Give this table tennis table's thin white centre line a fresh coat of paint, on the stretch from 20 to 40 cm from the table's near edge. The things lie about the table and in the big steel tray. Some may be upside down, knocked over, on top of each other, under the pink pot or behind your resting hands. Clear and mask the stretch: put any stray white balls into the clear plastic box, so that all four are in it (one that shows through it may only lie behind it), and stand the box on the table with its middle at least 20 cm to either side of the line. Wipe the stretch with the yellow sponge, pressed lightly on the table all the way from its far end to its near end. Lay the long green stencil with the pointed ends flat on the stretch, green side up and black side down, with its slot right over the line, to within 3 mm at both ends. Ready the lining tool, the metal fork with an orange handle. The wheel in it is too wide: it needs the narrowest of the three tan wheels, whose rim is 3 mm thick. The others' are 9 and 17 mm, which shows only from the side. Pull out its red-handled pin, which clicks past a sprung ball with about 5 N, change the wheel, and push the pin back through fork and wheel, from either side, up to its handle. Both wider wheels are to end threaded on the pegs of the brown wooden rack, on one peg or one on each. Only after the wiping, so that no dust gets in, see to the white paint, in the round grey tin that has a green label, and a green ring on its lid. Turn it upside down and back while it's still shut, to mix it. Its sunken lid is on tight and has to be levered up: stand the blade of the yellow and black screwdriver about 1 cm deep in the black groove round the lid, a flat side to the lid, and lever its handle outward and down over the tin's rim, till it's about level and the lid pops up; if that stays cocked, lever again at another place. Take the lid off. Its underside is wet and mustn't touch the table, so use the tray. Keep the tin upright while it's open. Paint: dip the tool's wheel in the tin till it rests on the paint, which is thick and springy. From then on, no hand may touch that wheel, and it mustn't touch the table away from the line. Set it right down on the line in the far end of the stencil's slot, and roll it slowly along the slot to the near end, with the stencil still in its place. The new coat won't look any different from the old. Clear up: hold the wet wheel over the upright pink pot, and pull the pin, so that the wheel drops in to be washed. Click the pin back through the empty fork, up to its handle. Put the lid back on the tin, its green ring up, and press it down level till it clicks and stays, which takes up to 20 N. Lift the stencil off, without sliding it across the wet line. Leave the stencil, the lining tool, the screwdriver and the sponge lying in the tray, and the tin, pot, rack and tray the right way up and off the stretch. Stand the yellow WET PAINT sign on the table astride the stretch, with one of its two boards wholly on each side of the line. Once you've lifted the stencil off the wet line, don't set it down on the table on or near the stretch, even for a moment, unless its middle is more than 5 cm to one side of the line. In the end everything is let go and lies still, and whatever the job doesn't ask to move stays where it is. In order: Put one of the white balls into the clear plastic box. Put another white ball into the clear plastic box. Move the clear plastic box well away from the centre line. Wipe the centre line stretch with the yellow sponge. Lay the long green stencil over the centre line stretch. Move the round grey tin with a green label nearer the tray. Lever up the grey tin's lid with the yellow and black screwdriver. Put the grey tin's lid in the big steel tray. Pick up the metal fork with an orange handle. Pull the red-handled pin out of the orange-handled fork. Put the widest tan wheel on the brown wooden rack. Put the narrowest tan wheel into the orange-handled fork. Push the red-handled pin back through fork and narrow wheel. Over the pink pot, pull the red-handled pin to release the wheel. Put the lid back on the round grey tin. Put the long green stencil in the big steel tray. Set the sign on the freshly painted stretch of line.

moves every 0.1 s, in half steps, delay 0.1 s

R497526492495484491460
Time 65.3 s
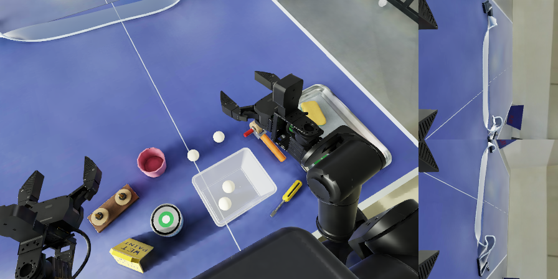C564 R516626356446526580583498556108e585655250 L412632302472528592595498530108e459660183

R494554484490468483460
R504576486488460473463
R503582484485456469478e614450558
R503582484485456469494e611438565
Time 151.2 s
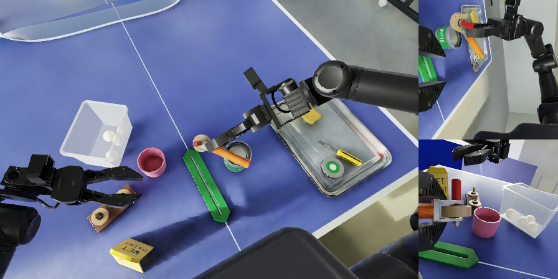C564 R495651312418540459525589538033e613591305 L459640286596526505505501400037e397617200

R418504409454464519490e384578553
R418514400455462517490
R422520395458460516490
R435522410464464512490
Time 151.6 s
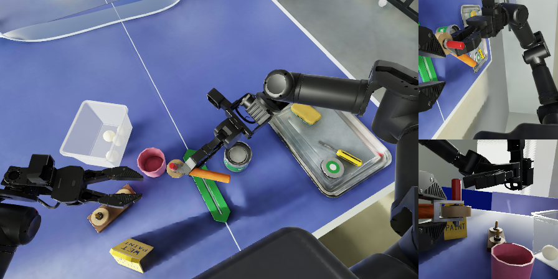C564 R480653293430513429505599513033e591603313 L459640286596526505505501400037e397617201

R447522422470470508490
R471512461485484504490
R489504484496496500490
hold
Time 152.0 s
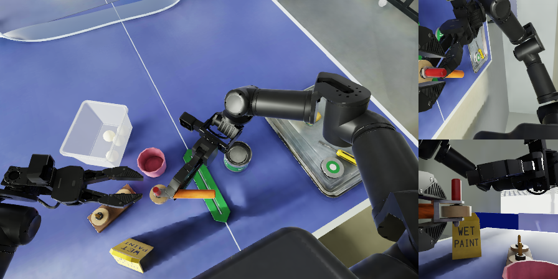C564 R473656283440502420501600501033e573610315 L459640286596526505505501400037e397617201

R499496502
R500494500
R500494500
R501496498
R501496498
R500494500
R498494499
R498494499
R500494500
R500494500
R500494500
R498494499
R498496499
R500496500
R500496500
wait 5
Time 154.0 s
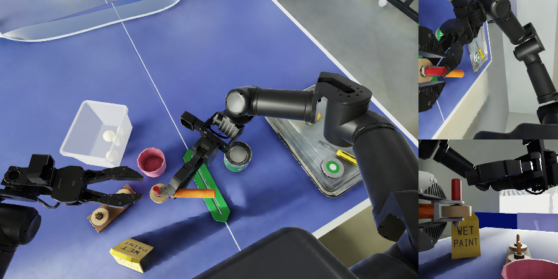C564 R473656283440501420501600501033e574610315 L459640286596526505505501400037e398618201

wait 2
L518512499
L536526498501502498500
L545528496
L545526498
L525512498503500499463
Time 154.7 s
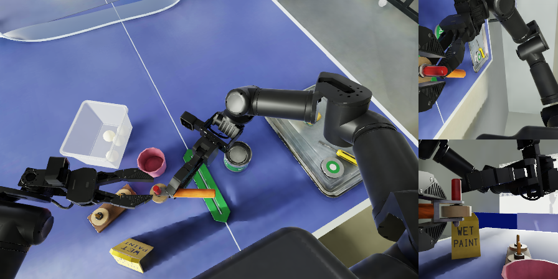C564 R473656283440501420501600501033e574610315 L466646286597526505505501400037e399620201

L511502496503500499463
L500498500500500500473
L498496499500500500486
L498496499500500500486
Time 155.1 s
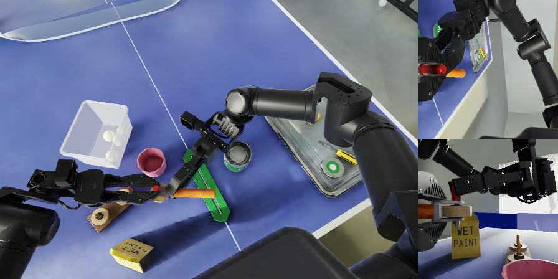C564 R473656283440501420501600501033e574610315 L468647286597525505505501400015e399621201

L498498499502500501486
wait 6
L500490500
L500484500
L499480502
L499478502
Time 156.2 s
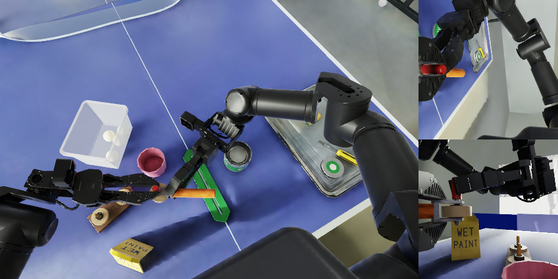C564 R473655283440500420500600500033e574610315 L468644286597526505505502400015e399620201

L500480500
L500480500
L500480500
L499480502
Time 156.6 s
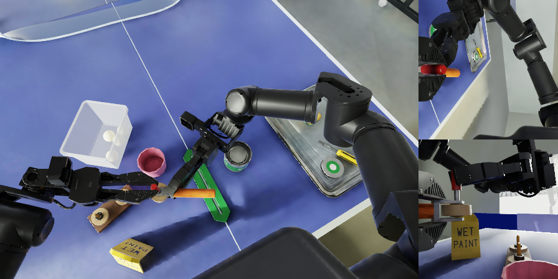C564 R473656283440501420500600500033e574610315 L468641285597526505505502400015e398618200

L499480502
L499480502
L500480500
L500478500
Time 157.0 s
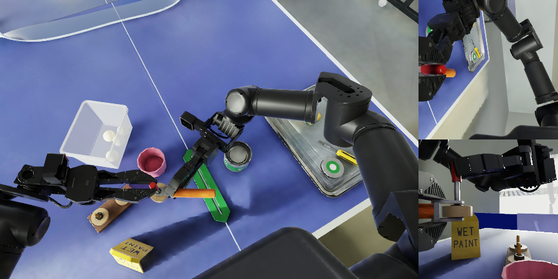C564 R473656283440501420500600501033e574610315 L468637286597526505505502400015e397617200

L499480502
L499480502
L500488500
L500494500
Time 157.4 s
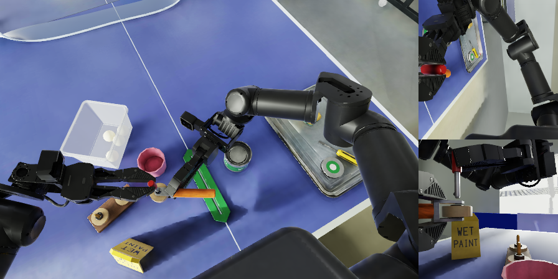C564 R473656283440501420501600501033e574610315 L468634286597526505505502400015e397616200

hold
hold
L474508515495492511490
L446516528489484524490
L416520546485476537490
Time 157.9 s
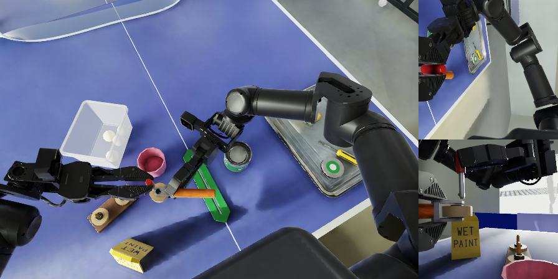C564 R473656283440501420501600501033e574610315 L463636288594533509510499401015e396613200

L401524554485472544490
L395526554485470548490
L397530548483472547490
L402536533481474548490
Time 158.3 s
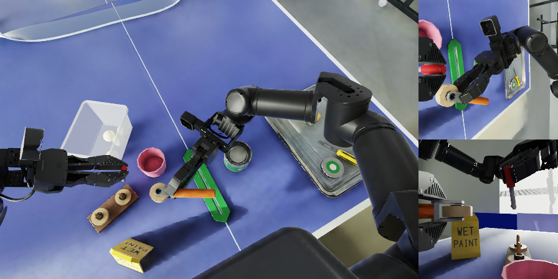C564 R473656283440501420501600501033e574610315 L441642299574564521532494405015e393605202

L407542522479476547490
L416548506476480548490e501484527
L420554497476482548490e504490530
L428558485474484548490
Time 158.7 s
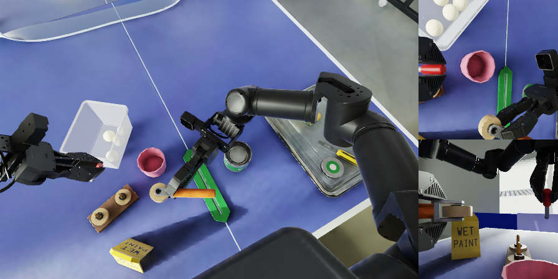C564 R473656283440501420501600501033e574610315 L422653301542589518550494413015e393600207

L429564477472486547490
L432568472471488546490
L430572464468486547490
L429572462468486547490
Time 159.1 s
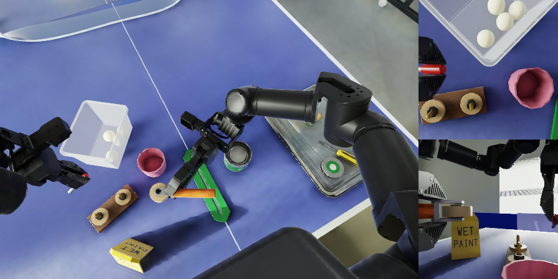C564 R473656283440501420501600501033e574610315 L406666296508600502561497420015e394599214

L429572462468486547490
L448578470476490535490
L465582480483494523490
L482568487491496511490
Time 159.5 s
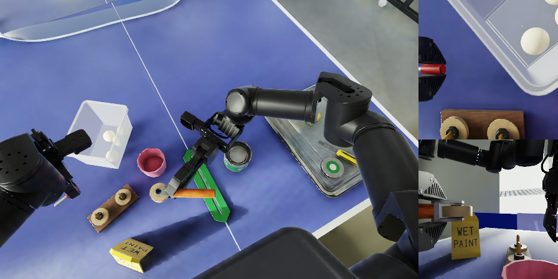C564 R473656283440501420501600501033e574610315 L395681291483597485567501425015e397599222

L497554492e510514513
L501528498500500500520e504502506
L499508497499500502520
L498500499499500502517
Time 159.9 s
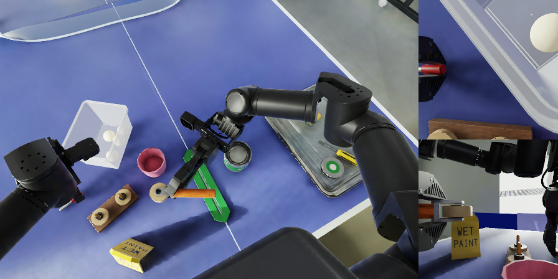C564 R473656283440501420501600501033e574610315 L394687290481597484567501426027e399602224

L501502498500500500507
hold
hold
hold
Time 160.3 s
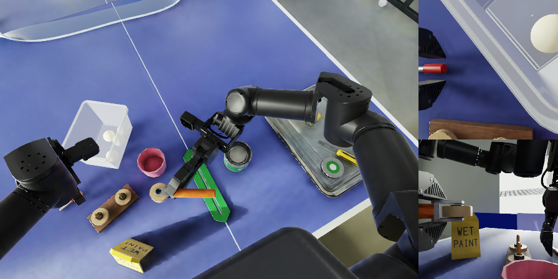C564 R473656283440501420501600501033e574610315 L394687290481597484567501426033e399600224

hold
L504472502
L505442504
L525418509504506495537
L549414504507512490537
L588428500511520481528
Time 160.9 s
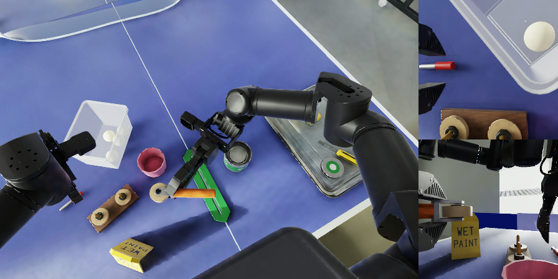C564 R473656283440501420501600501033e574610315 L398676290484598485565499424050e397596223

L613440498513528475511e484476471
L623448494513532471500e486484472
L620446497515532472500
L620446497517530472500
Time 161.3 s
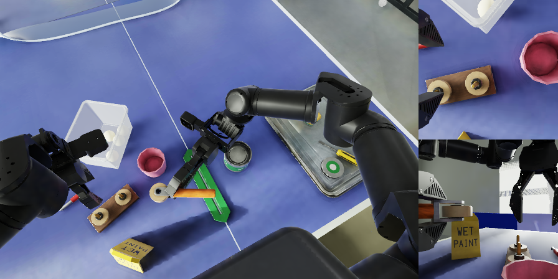C564 R473656283440501420501600501033e574610315 L423663289503600496547495412069e394593217

L624450492515530472500
L624450492515530472500
L623450494515530472500
L613454493514528473500
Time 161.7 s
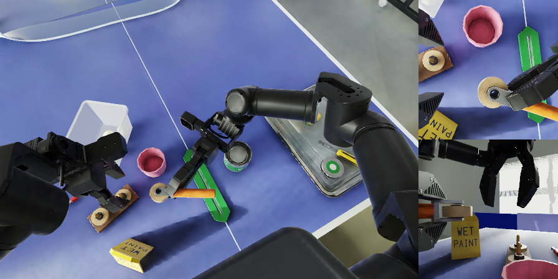C564 R473656283440501420501600501033e574610315 L448653287523597504527497404069e394595215

L604456494513526475500
L559476496508516486500
L520492500504506495500
hold
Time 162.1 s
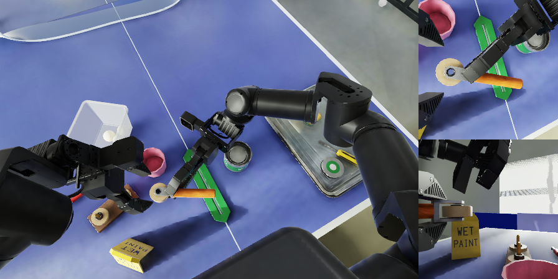C564 R473656283440501420501600501033e574610315 L461648286534594506516501401069e395598216

hold
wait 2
L509514500
L518528499
L525540498
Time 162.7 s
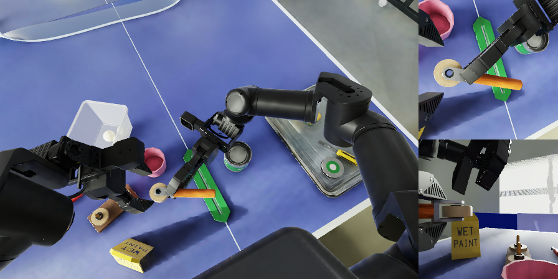C564 R473656283440501420501600501033e574610315 L463650287534594507516502401069e395599216

L525542498
L523538497
L520532496
L512520497497500501467
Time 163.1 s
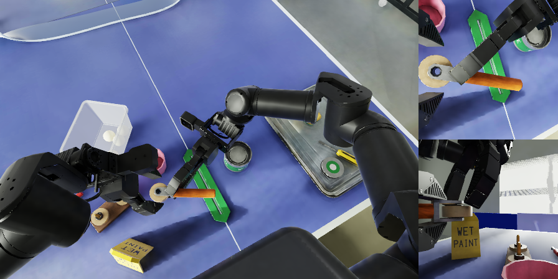C564 R473656283440501420501600501033e574610315 L467657287534594507516501401069e396602218

L505508498497500501467
L500502500499500502474
L497500501499500502488
L500500500500500500488
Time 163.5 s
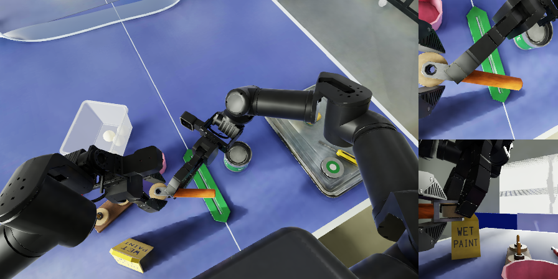C564 R473656283440501420501600501033e574610315 L468658286534594506515500401049e397603219

L500500500500500500488
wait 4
L482500501
L466500502
L455502504
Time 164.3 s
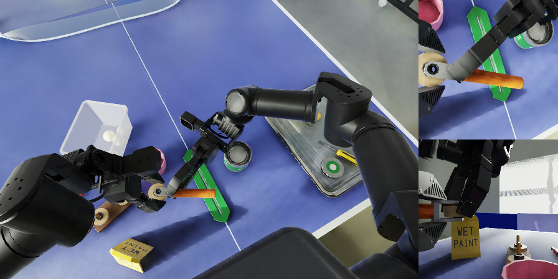C564 R473656283440501420501600501033e574610315 L465658286534594506515500401049e396602216

L455502502
L437506498500496500490
L419510495500492500490
L398522478497482501490
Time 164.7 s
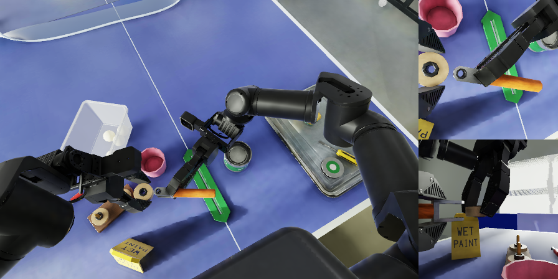C564 R473656283440501420501600501033e574610315 L453659286534594506517501401049e393600207

L389530468497478501490
L386536462500474500490
L386536462500474500490
L397532465497478501490
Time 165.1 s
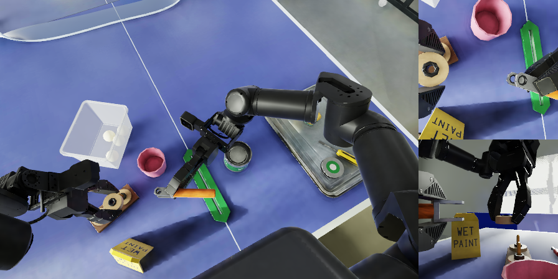C564 R473656283440501420501600501033e574610315 L430665278532594512533500406049e391598192

L412526472498482499490
L455516484500490500490
L483508494
hold
